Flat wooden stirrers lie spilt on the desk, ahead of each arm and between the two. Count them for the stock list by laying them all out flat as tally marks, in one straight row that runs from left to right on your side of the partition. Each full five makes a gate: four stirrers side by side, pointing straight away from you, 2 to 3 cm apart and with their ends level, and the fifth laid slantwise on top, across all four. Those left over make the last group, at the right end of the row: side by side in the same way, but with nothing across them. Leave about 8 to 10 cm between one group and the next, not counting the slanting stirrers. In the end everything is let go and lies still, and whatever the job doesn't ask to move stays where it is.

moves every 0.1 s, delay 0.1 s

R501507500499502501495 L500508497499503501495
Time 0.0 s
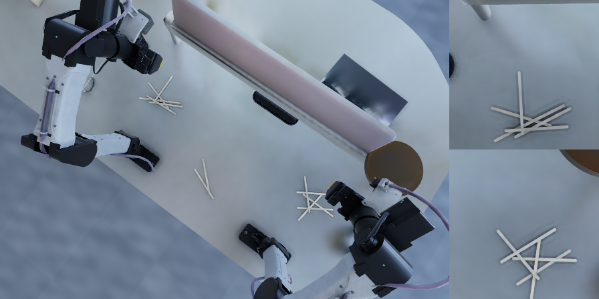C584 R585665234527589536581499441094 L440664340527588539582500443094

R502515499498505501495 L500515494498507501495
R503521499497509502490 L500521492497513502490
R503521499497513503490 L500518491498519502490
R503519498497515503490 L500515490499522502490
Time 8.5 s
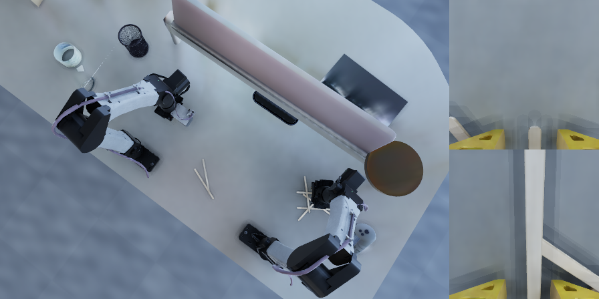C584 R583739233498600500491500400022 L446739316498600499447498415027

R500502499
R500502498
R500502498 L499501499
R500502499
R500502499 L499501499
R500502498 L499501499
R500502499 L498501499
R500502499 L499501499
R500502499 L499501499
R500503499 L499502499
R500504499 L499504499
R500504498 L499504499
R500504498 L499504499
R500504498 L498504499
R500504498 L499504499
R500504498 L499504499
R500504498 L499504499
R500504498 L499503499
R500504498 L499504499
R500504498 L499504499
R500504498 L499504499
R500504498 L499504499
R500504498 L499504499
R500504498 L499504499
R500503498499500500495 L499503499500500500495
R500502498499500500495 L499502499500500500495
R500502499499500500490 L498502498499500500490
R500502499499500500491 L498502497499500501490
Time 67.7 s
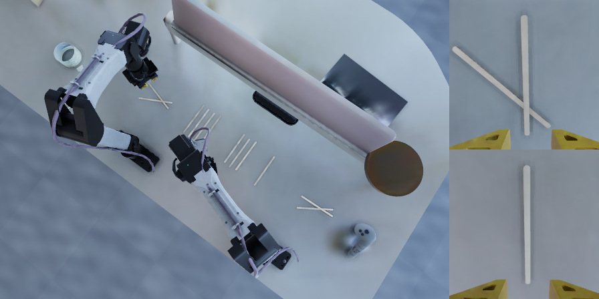C584 R479715256500600498598500518021 L427716338500600498579501561021

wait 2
R501512496 L502511497
R502524492 L504523494
R503534490 L505535490
R504535489 L504541485496499501500
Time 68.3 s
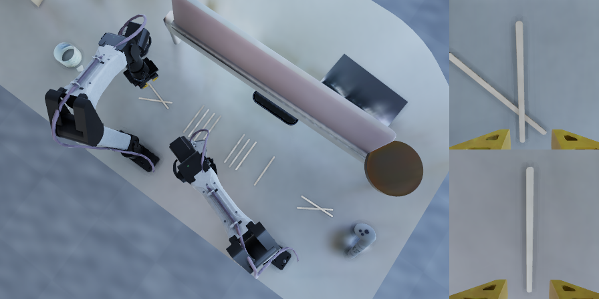C584 R479720255500600499598500519021 L427718338501600501578499562021

R503522493 L504531486496500501500
R503521494 L503530487495501501500
R502522497 L503531490495501501500
R503524495 L503534488494501502500
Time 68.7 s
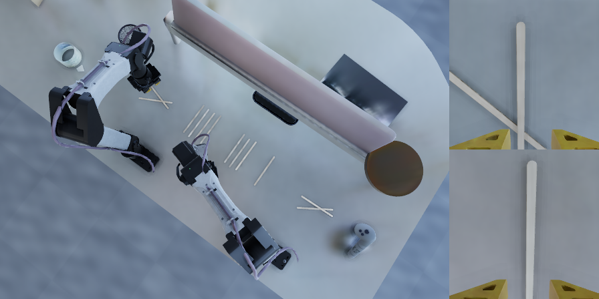C584 R479728253500600499598500519021 L428726338501600503577498564021

R504519495498502498500 L502528487494502502500
R503517495498502498500 L502525487494502501500
R502516497 L502523489495502501500
R502517497 L502524488495502501500
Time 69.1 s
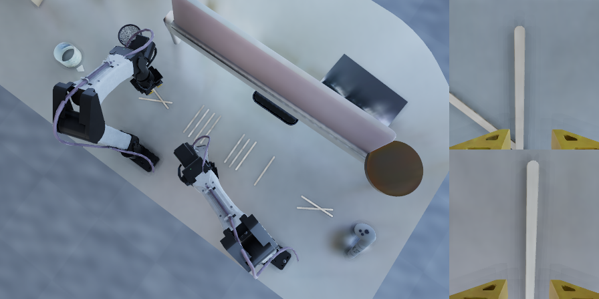C584 R479732253500600499598500520021 L428731338501600502577498564021

R503516496498502499500 L501524487494502502500
R503514497 L501522487494502502500
R503514497 L502522488495502501500
R503514497 L502522488495502501500
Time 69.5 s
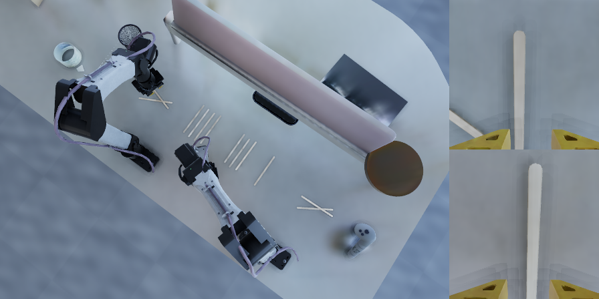C584 R479735253500600499598500520021 L428734338501600502577498564021

R504514497 L501521487495502501500
R504511497 L501518486494502502500
R504508497 L501515487494502502500
R504506497 L502514488495502501500
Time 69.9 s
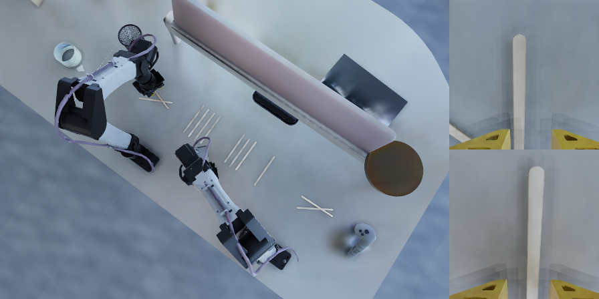C584 R479737252500600499598500520021 L428736337501600502577498564021

R503506498 L502513488495502501500
R503506498 L502513488495502501500
R503506498 L501510490496502501500
R503505498 L501506494
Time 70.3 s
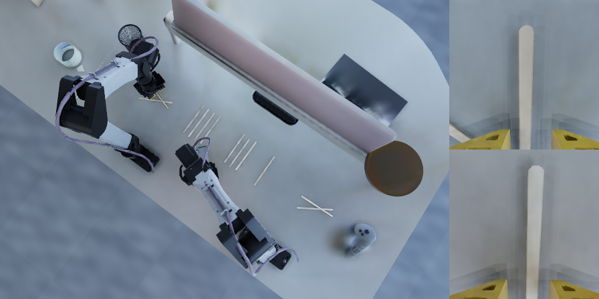C584 R479738252500600498598500520021 L428738335500600499577501564021

R502503499 L501502498
R501502500
hold
hold
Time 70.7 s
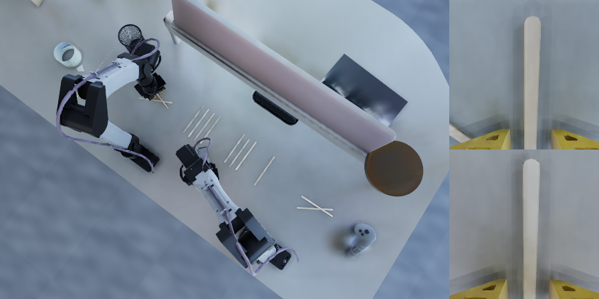C584 R480739252501600498598500519021 L428739334500600498578502563021

hold
hold
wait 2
R501502500500500500495 L500501500500500500495
R501503500500500500495 L500502500500500500495
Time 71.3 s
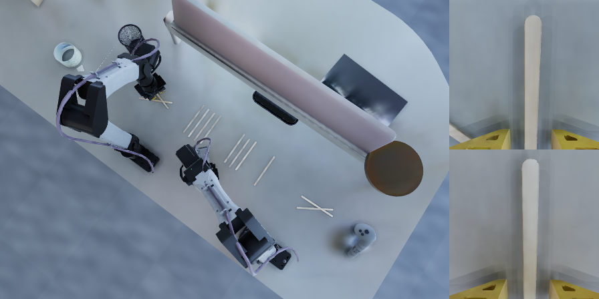C584 R479739252501600498598500518020 L428739334500600498578502563020

R501503499500500499490 L500502499500500500490
R501502499500500499491 L499502499499500501491
R500499501500500500493 L499498501500500501494
R498496503501500501495 L500495504501500500495
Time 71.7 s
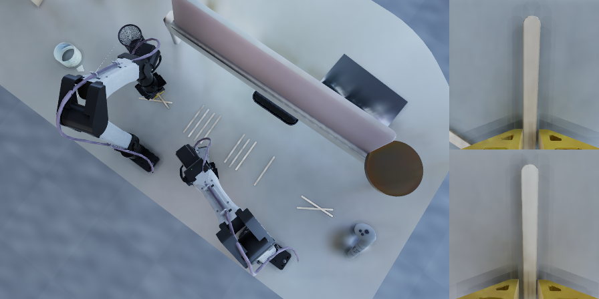C584 R479739252500600499598500518007 L429739335501600499578500563006

R499491504502500502495 L503489504502500500495
R500486505502500502500 L506483504503500500500
R506482505 L511480502504502499500
R513477505502501502500 L514476504506503499500
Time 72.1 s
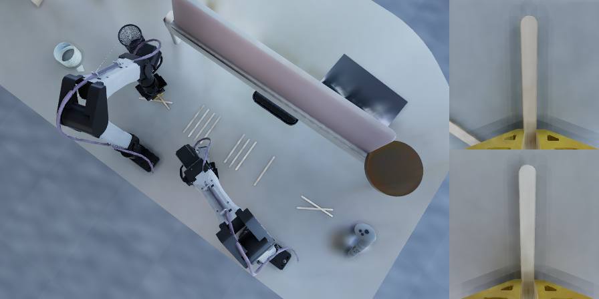C584 R479739252500600499598500518005 L430739333500600497579502562005

R519475506503503502505 L517475503506510499505
R522473505504505502500 L518477503506515499500
R522473505504506503500 L518479502506520499500
R523474504504507503500 L518480501506524499500
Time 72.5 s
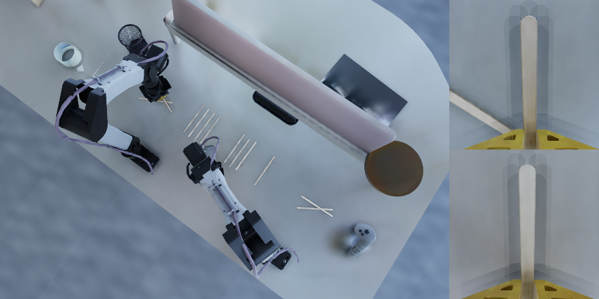C584 R485736253500600498599500512005 L434736330500600497585502553005

R524476504504508502500 L518480500506526499500
R523478504503508502500 L518480500506527499500
R523479503503508502500 L518481500506527499500
R524480503503509502500 L519481500506527499500
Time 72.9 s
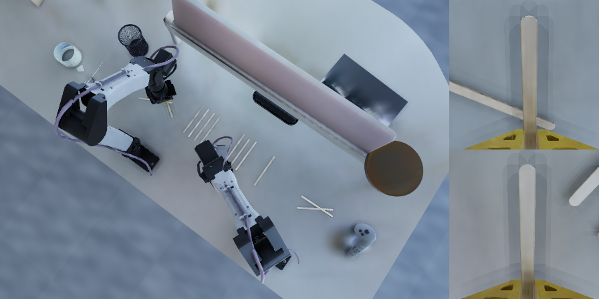C584 R494734253500600498600500503005 L440734327499600497596502529005

R525480502503509502500 L519482500506527499500
R525480502503510502500 L519482499506528499500
R525482502503509502500 L518483499505528499500
R524482502503509501500 L519483499505528498500
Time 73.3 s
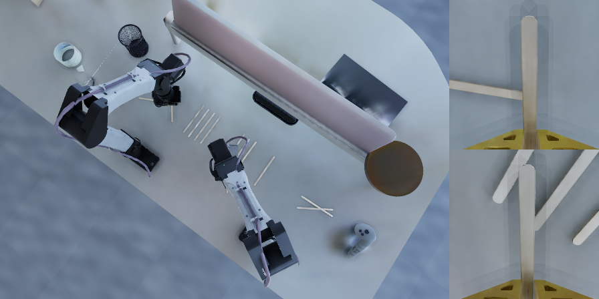C584 R502732253500600498600500492005 L445733323498600496600502502005

R525483502503509501500 L519483499505527498500
R525483502503509501500 L520484498505527498500
R525484501504509501500 L520485497505528498500
R525484501504509501500 L520485497505528498500
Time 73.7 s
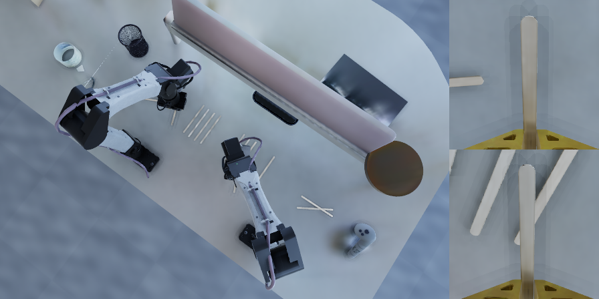C584 R511732253500600497598500481005 L451731319498600497597501474005

R525485501503509501500 L520486497504528499500
R526485502503509501500 L521487497504527499500
R525487502503509501500 L521488497503527499500
R525487501503508500500 L519491496503527499500
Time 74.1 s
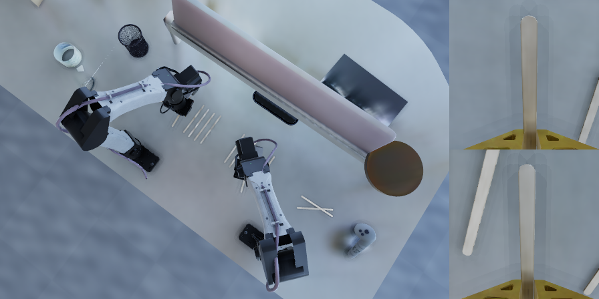C584 R520731253499600496595500470005 L456730315499600498586500449005

R525488501503508500500 L519493496502528499500
R525488501504508500500 L520493495502528499500
R526489501504508500500 L521493495502528499500
R526489502503508500500 L522493494502528499500
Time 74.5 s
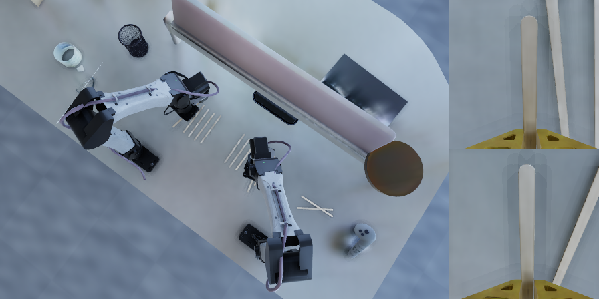C584 R528732252499600495591499459005 L461730311498600498569500427005

R526490503504507500500 L522493494502528499500
R525492503504507500500 L522494494502528499500
R524495503503506499500 L521495494502528499500
R523497504504506499500 L521496494501528499500
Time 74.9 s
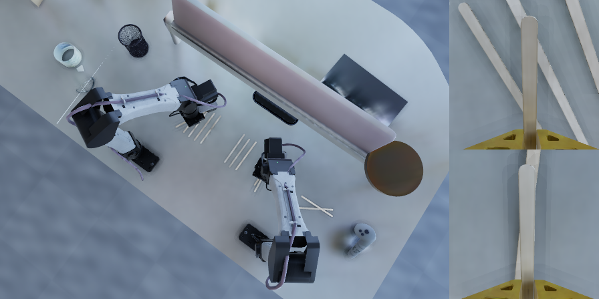C584 R536732251499600495586499449005 L467730307497600498546499411005

R519501503503506499500 L521498495501528498500
R516504501502506499500 L522499495501528498500
R510504501501503499500 L519501496502526498500
R507504501 L519502498502523497500
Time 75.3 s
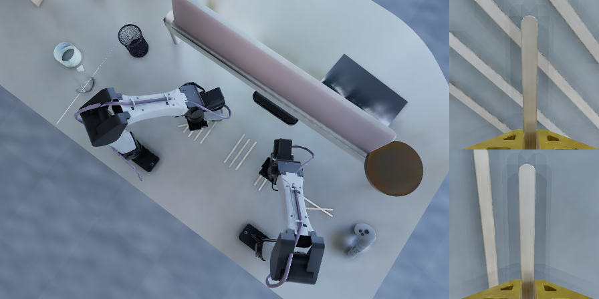C584 R542735252498600497581500442005 L471732303495600497520498402005

R505501502501501499500 L516501501502518497500
R504500502 L513501503502513497500
R504499502 L511501504502509497500
R503499502 L509501504502506498500
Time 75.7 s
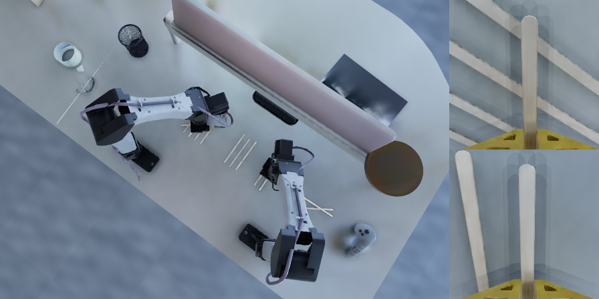C584 R542737251498600497581499441005 L474735302496600498504498400005

R504499502 L507503503502504499500
R504498503 L506503503502503499500
R503498503 L504502503501502499500
R503497503 L502502503
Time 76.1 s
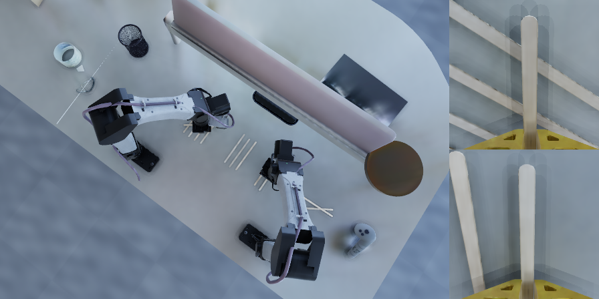C584 R542738251498600497581499441005 L476737302497600498501498400005

R503497503 L501501503
R503496502 L500501503
R503496502 L500500503
R503496502 L500500503
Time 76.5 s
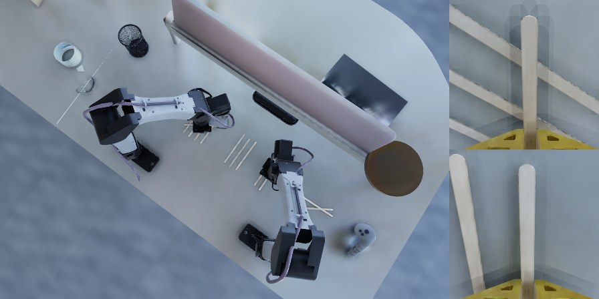C584 R542738251498600497581500441005 L476737302497600499500499400005

R503496502 L500500503
R503496502 L500500503
R503496502 L500500503
R502496502 L500500502
R502496502
R502496502
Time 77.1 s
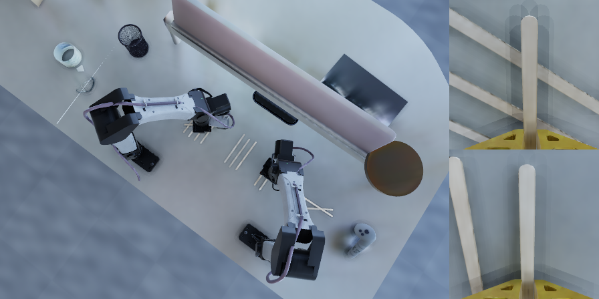C584 R543738251498600497581500441005 L476737302497600499499499400005

R502496503
R501496503
R501496504
R500496504
R500497503
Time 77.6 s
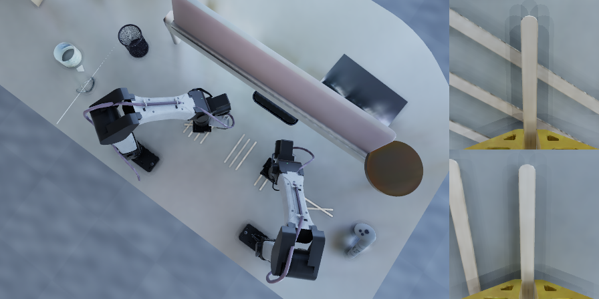C584 R543738251499600497580499441005 L476737302497600499499499400005

R500496503502500500517 L500499501501500500517
R500497503502500500517 L500499500500500500517
R500498503501500500511 L500499500500500500511
R500499501
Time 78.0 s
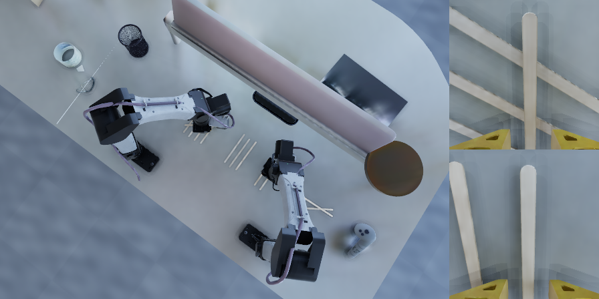C584 R543738252499600498580500441020 L476737302497600499499499400021

R504490504502500500500 L503491503501500498500
R507482505504500500500 L506483506502500495500
R514476501505506500500 L499476510502501495500
R518476494504512500500 L493469514502501495500
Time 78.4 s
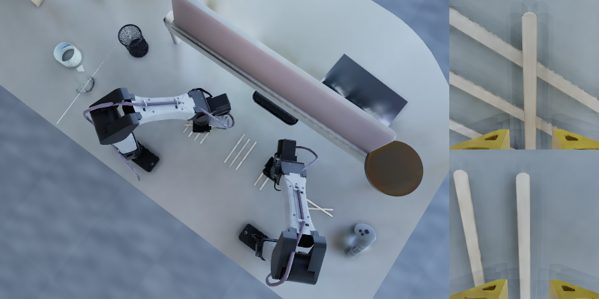C584 R545734253499600500579500439021 L476737302497600499499499400022

R521481486501519501500 L486467518502501495500
R522484484501523501500 L484469519502502495500
R523486483500526501500 L481473518502503496500
R524487481500527502500 L477476517501504497500
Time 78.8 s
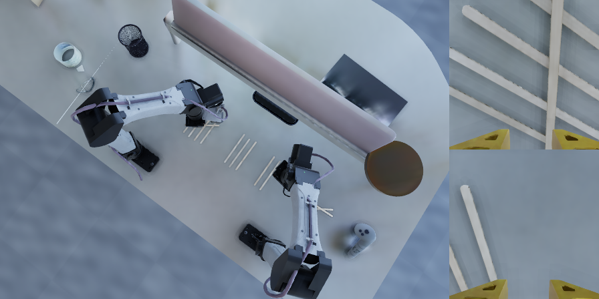C584 R552727248500600502567501426021 L471729307499600500499500400022

R524489480500528502500 L473480517501504498500
R524490481500528502500 L470483516501505499500
R523491481500528502500 L469485514501505499500
R524491481500528502500 L469486514500505499500
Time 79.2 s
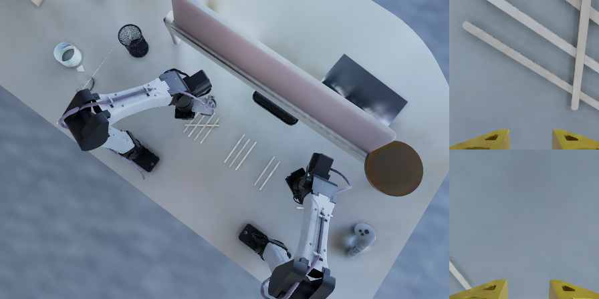C584 R561723241500600501543501410021 L462724313500600500497500400022

R524491481500528501500 L468486514500505499500
R524491481501527501500 L468487514500505500500
R524492480500527501500 L469488513500506500500
R525493480500528501500 L469489513501506499500
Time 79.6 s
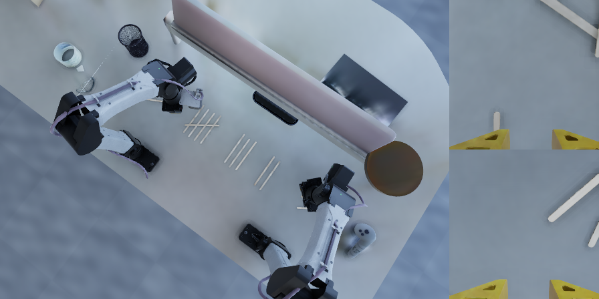C584 R570720233499600500515500401021 L452721318499600499495499400022

R525494480500527501500 L468489513501506499500
R525494480500527501500 L467489513501506500500
R524495481500526501500 L470490512500506500500
R521496484500524501500 L475491510500506500500
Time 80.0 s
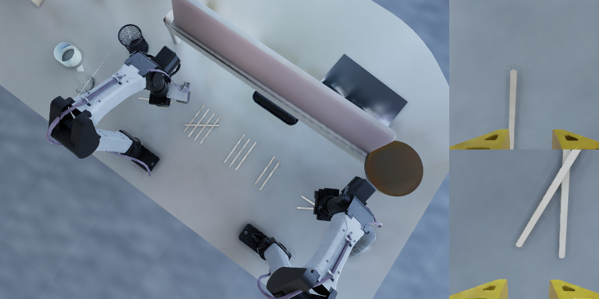C584 R579717226500600500486500401021 L442719323498600498493498400022

R516499487499520502500 L482491508501505499500
R513501489499517502500 L487490508502505498500
R511503491498515503500 L490489507502504498500
R509504493498514503500 L492489506503503498500
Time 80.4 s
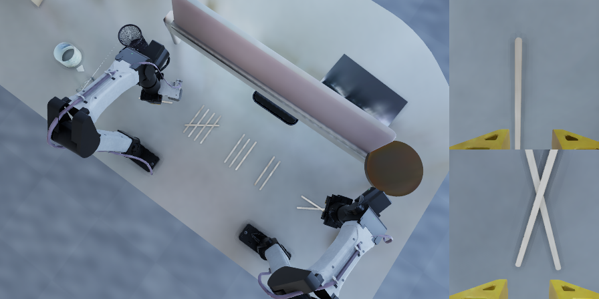C584 R585714222501600502466502406021 L435719325497600497489496401022

R508505494498512503500 L494489506503502498500
R506505494499511503500 L495489507503501497500
R506505494499512503500 L495489507503501498500
R506505495499512503500 L496488506503501498500
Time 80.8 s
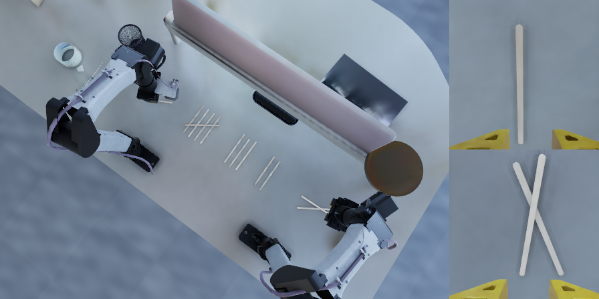C584 R588714220501600501456502410021 L433719326497600496487496401022

R506505496499513503500 L496488506503501498500
R503506497499509503500 L498488506503501497500
R501506499498506503500 L499489506504500497500
R499507500498504503500 L501489505504500497500
